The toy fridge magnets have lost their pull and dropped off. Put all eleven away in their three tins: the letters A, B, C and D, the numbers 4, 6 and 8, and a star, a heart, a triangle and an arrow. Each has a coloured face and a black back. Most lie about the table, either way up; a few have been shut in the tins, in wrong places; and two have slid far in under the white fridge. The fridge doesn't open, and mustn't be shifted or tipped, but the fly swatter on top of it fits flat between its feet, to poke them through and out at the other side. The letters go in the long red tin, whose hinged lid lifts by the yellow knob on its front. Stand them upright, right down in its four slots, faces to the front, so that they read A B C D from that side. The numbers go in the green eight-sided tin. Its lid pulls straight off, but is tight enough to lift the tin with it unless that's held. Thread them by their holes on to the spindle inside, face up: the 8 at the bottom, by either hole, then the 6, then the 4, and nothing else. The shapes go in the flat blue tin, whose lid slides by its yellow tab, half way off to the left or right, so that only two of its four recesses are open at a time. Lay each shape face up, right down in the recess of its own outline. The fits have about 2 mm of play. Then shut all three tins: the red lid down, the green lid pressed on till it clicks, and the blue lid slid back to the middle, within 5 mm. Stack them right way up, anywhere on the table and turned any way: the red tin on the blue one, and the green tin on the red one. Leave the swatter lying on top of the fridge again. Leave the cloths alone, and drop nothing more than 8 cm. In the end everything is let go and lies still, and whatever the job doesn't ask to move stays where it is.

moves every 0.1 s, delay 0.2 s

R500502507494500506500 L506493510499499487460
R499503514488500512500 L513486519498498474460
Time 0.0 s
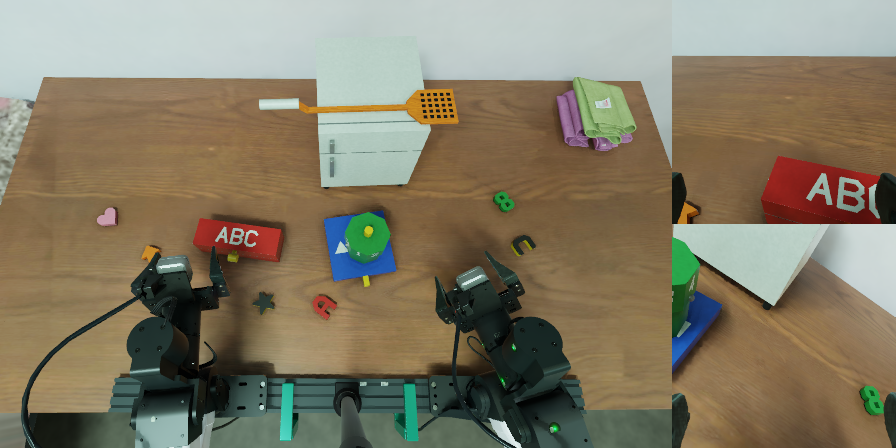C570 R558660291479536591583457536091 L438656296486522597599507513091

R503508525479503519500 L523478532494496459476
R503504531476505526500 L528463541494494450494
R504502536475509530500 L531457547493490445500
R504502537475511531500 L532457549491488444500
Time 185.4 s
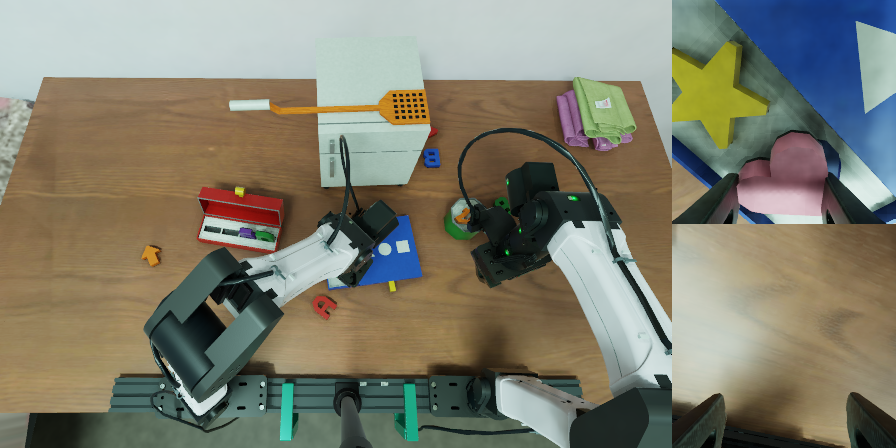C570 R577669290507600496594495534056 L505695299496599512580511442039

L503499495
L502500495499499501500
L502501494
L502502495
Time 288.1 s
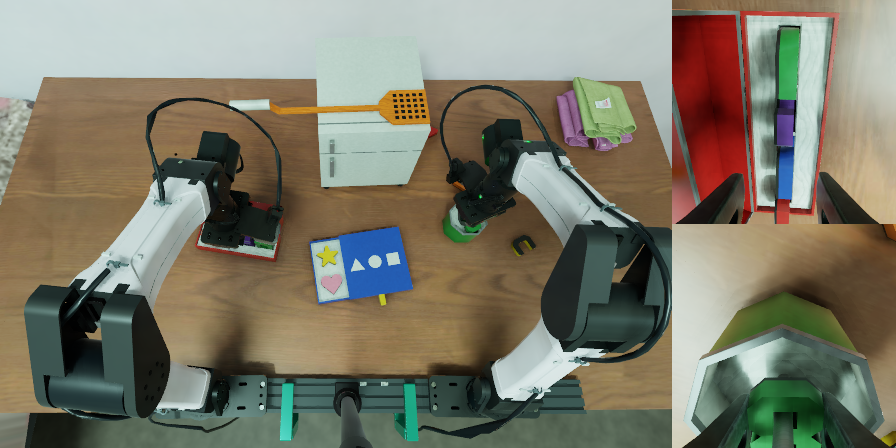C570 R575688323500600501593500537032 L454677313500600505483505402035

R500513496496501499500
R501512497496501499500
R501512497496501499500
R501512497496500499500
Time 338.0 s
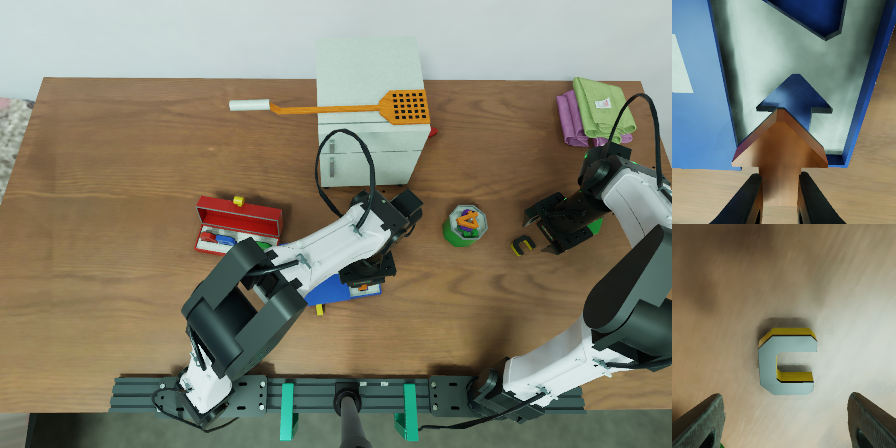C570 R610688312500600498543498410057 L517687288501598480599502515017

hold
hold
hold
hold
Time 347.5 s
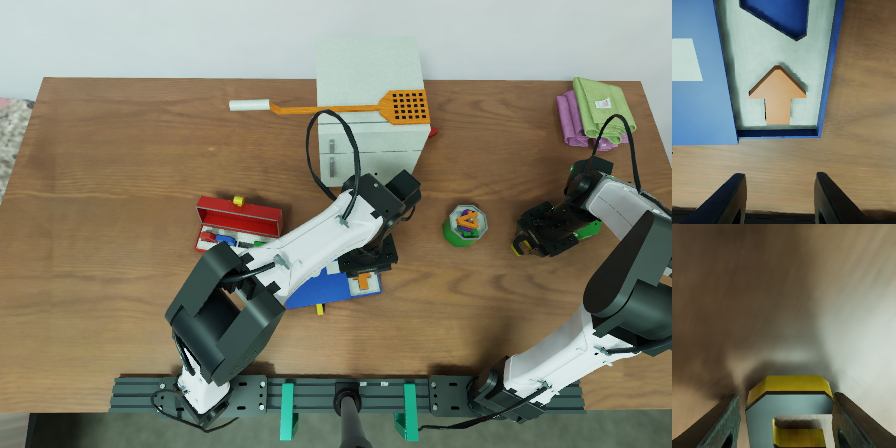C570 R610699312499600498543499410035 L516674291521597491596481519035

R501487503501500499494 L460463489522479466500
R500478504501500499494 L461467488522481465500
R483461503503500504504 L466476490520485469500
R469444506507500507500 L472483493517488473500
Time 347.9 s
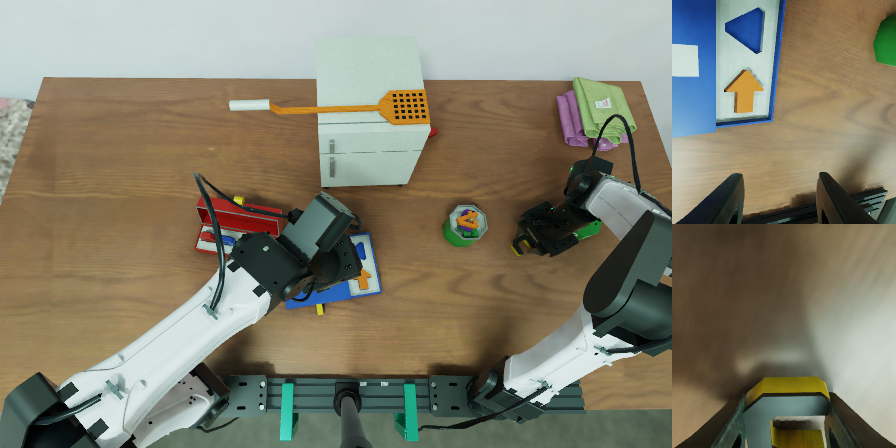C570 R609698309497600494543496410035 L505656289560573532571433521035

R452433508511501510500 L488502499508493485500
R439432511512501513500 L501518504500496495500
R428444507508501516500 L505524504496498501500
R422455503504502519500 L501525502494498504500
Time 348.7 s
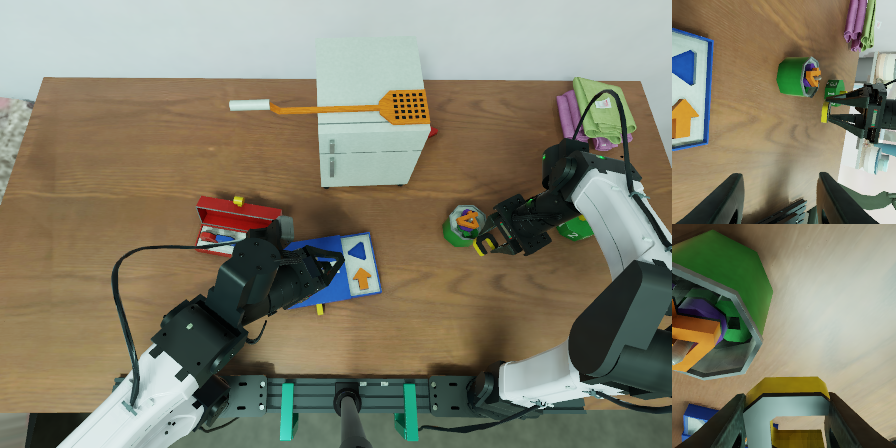C570 R572675306469595494545509411035 L503650290571553546552416516035

R408475485492503524500 L498514501498499503500
R408474484491503525500 L498509501
R409476484489502524500 L498505501
R409477484486500523500 L499502501
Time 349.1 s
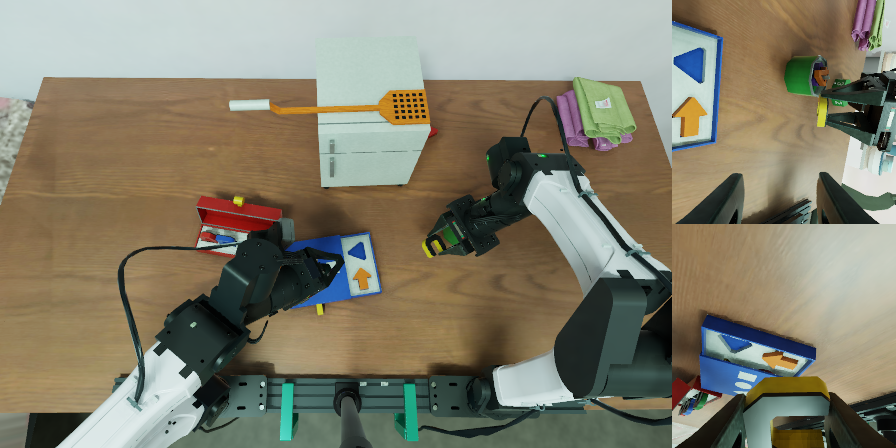C570 R544671302449585486545513412035 L503654289570556545554418518035

R422482484486498519500
R435489487486497515500
R459488496492499510500
R476486500496501506500
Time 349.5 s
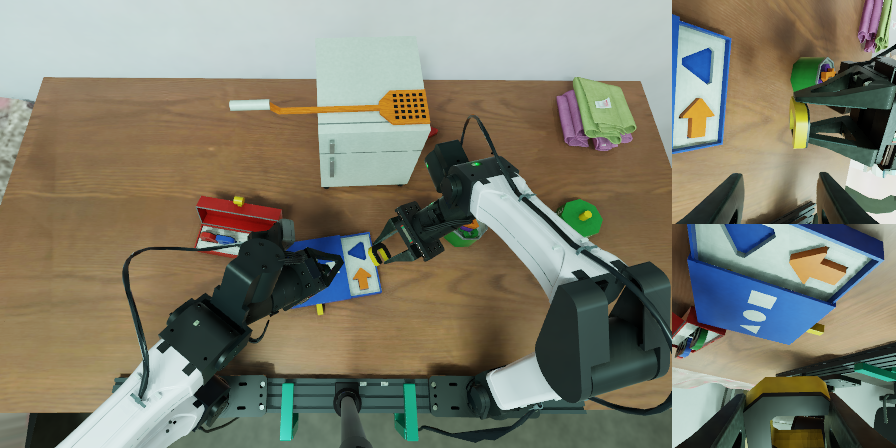C570 R520669297436572474547510412035 L502655290569556545555418519035

R487486503499502504500
R489487504500501503500
R490488503501500503500
R490488503501500503500
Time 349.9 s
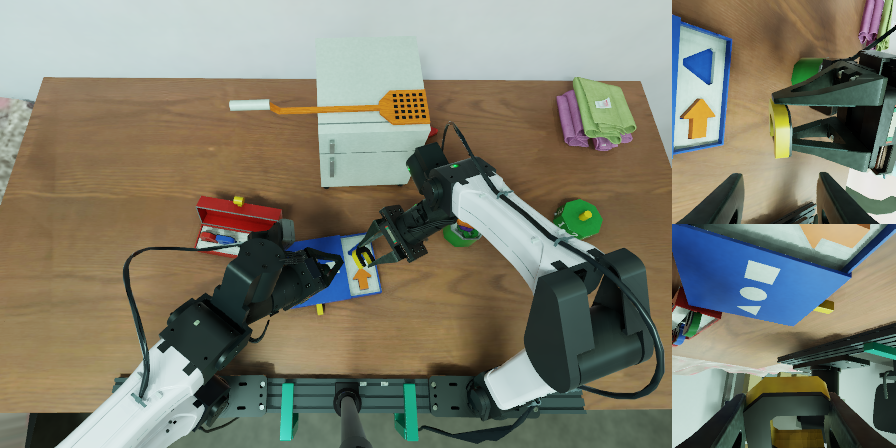C570 R516668296433568471546508411035 L502655290569557545555418519035

R493491501
R496494500
R498496500
R499497500
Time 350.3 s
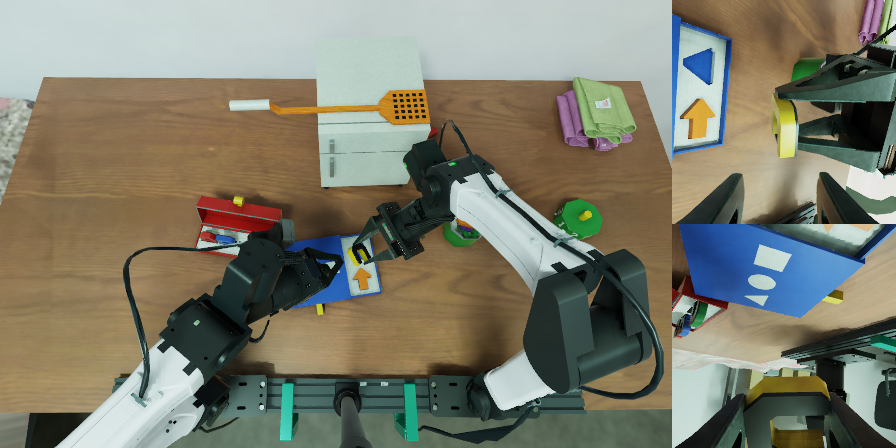C570 R514667297431567472545509411035 L502655290569557545555418519035

R499498500
hold
hold
hold
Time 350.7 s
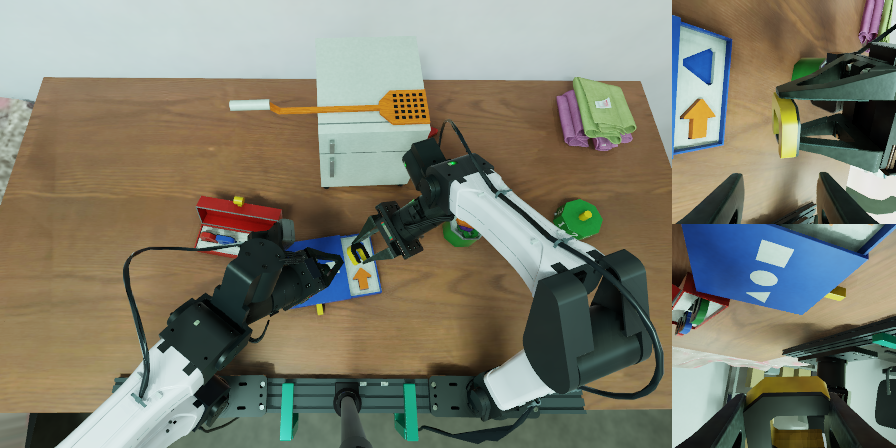C570 R513666297431567471545509411035 L502655290569557545555418518035

hold
L503500503499499503500
L506501505498499506500
L512499508497498510500
L517493513497497512500
L516488514498497510500
L512488512499497508500
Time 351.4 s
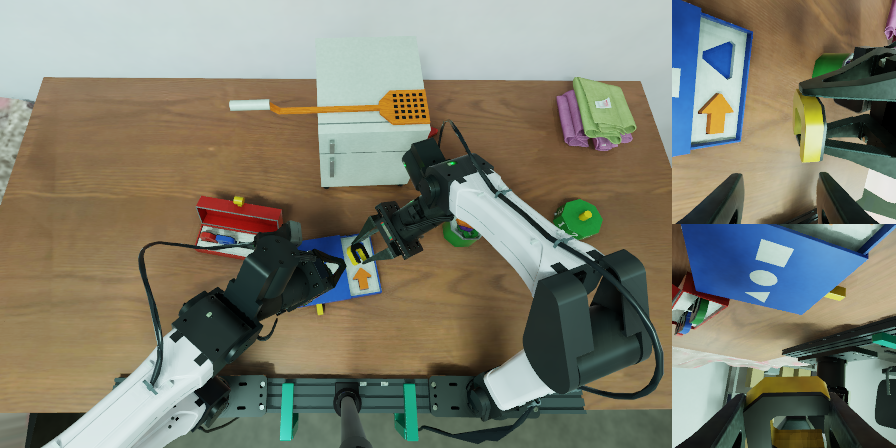C570 R513666297431567471545509411035 L505660290562568540565428523035

L507487510501497503500
L505487508502497500500
L503487506502497498500
L504486505501498498500
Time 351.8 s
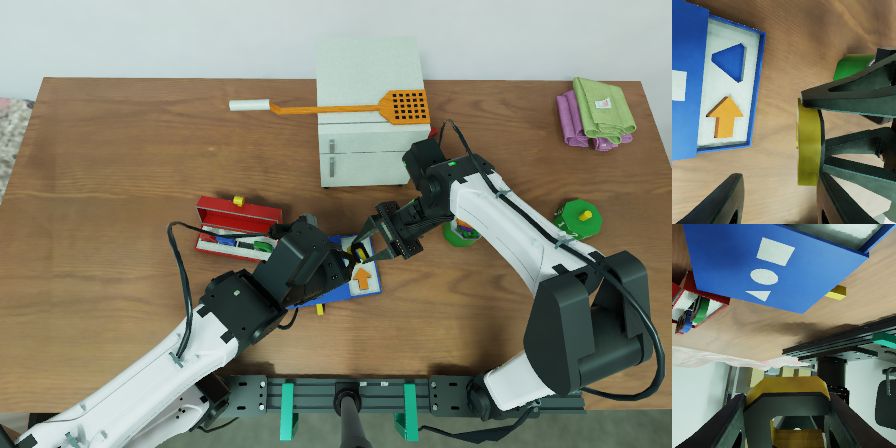C570 R513666297431567472545509411035 L507661291555574539571434525035

L504486505501498498500
L505486505501498497500
L504489504501498498500
L502495502
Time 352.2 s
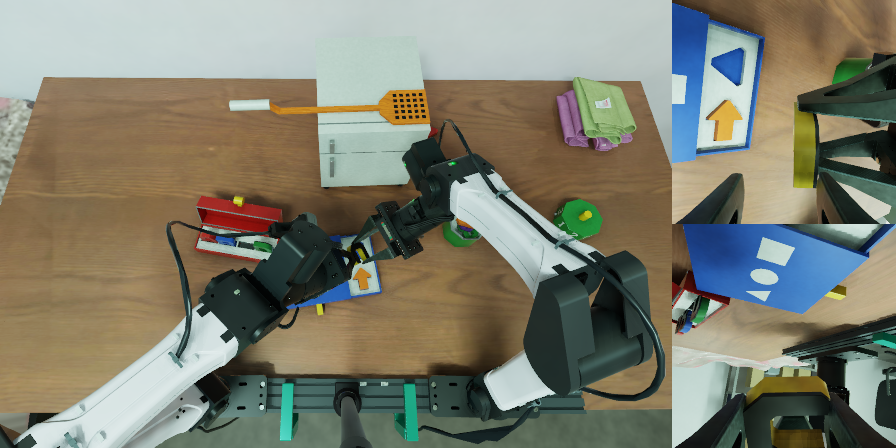C570 R513666297431567472545509411035 L508658292555573540570433525035

L501497501
hold
hold
hold
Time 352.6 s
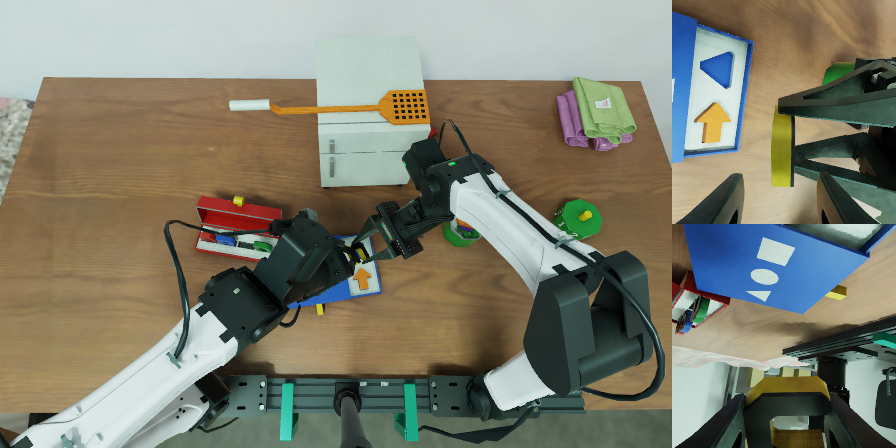C570 R513666297431567472545509411035 L508657293555572541569433526035

L503506501
L506512502499501500500
L507514504
L506516503
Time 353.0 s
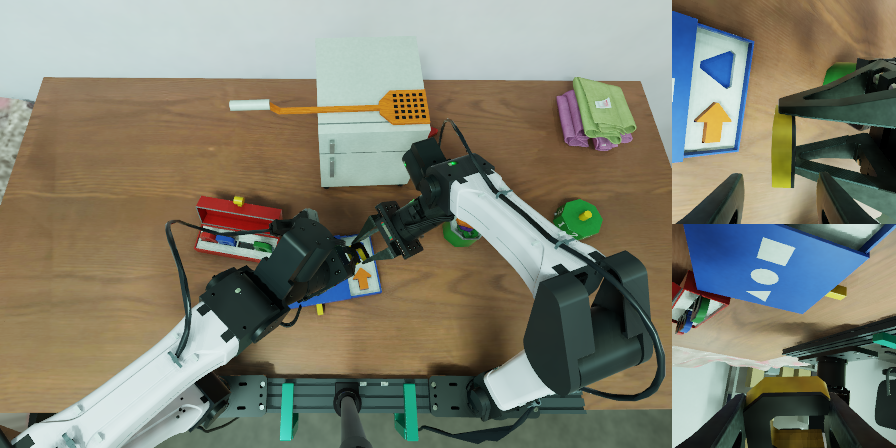C570 R513666297431567472545509411035 L509658293556572541569432526035

L505513502
L504510502500501500500
L502507500
L500506499
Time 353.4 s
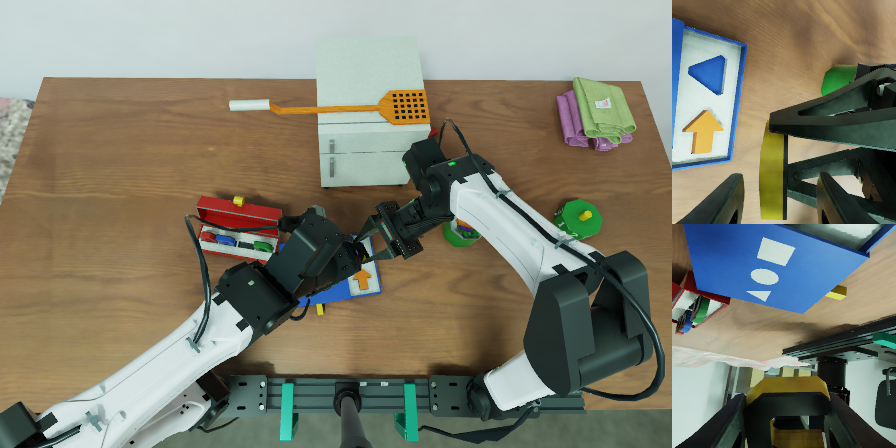C570 R513666297431567472545509411035 L512660296556572541569432525035

L499507497
L499507498
L499507498
L498507498
L498507497
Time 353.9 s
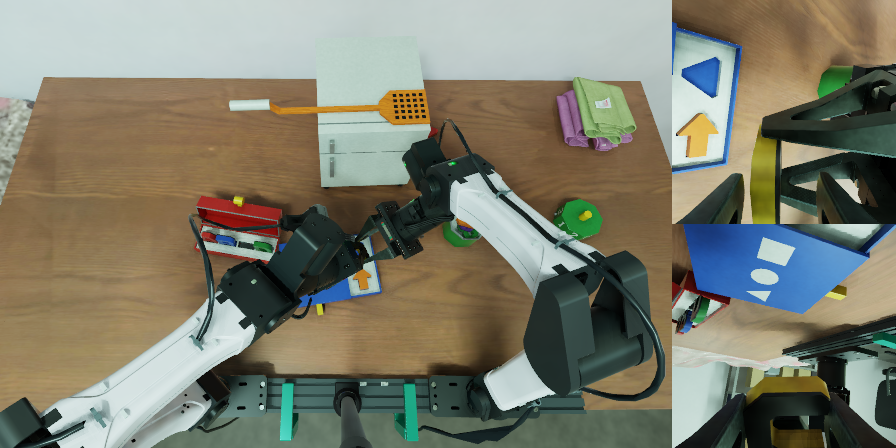C570 R513666297431567472545509411035 L512660296557571542568431525035

L497507497
L498506497
L499504498
L500502499
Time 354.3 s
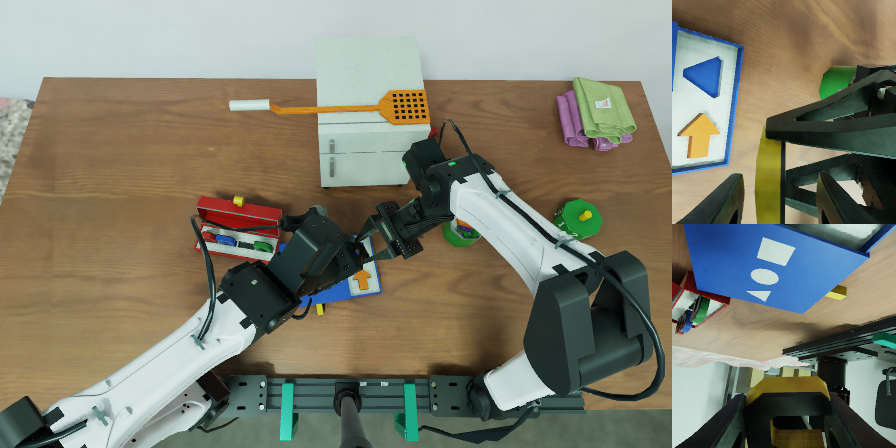C570 R513666297431567472545509411035 L512661295556572541569432525035

hold
hold
hold
L500500499500500500472
L500500499500500500472
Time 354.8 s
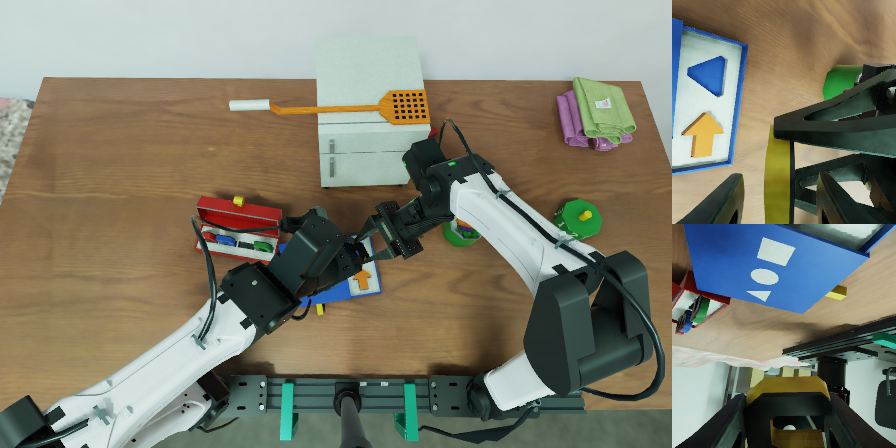C570 R513666297431567472545509411035 L512662295556572541569432525035

L500500500500500500487
hold
hold
hold
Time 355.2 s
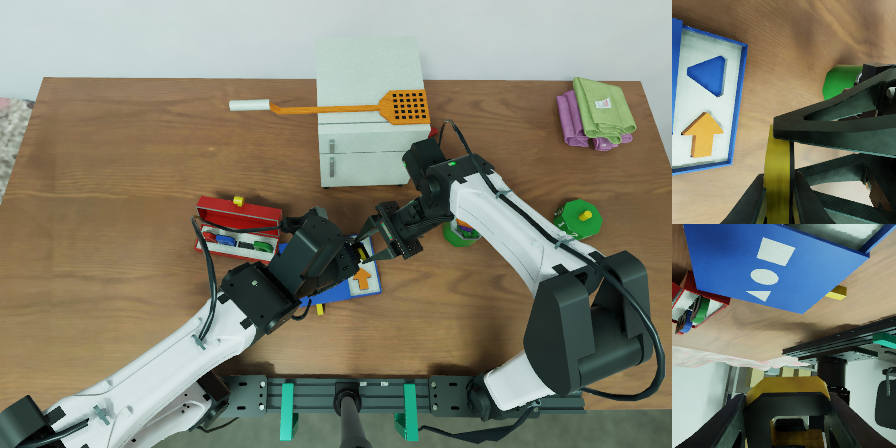C570 R513666297431567472545509411035 L512662295556572541569432525011

L500500500500500500504
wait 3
R501500500500500500515
R501500500500500500515
R501500500500500500509
hold
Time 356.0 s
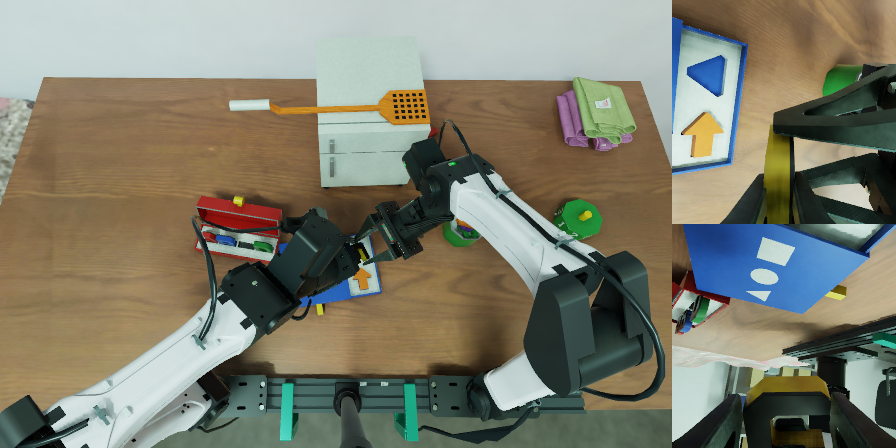C570 R513666297431567472545509411049 L512662295556572541569432525011

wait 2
R500499502
R500498504502500500500
R505495506 L500498500
R510491507502499500500 L500497500
R516484510503498501500 L497492499
R520478517506498502500 L495488498501500499500
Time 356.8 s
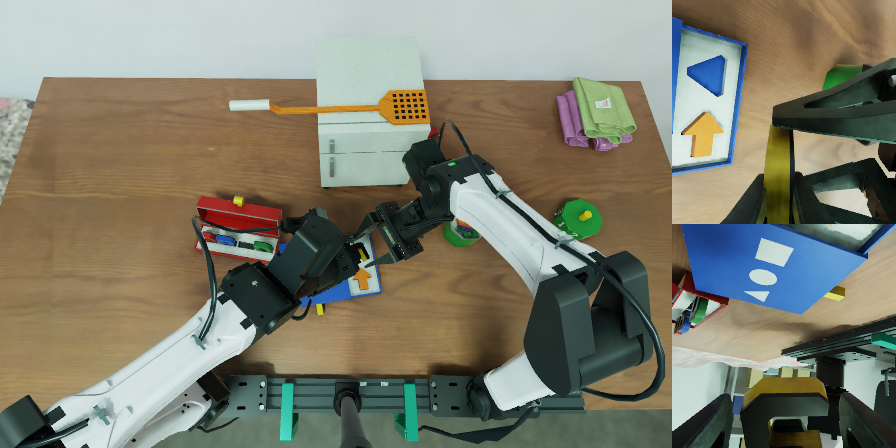C570 R514666295432567470547508412049 L512662295556572541569432525011

R537486527512494501509 L484485501500494499500
R551496534518491499509 L473483504499489500500
R565508542521488498505 L451494515494475503500
R572516543522486496500 L434503526490463505500
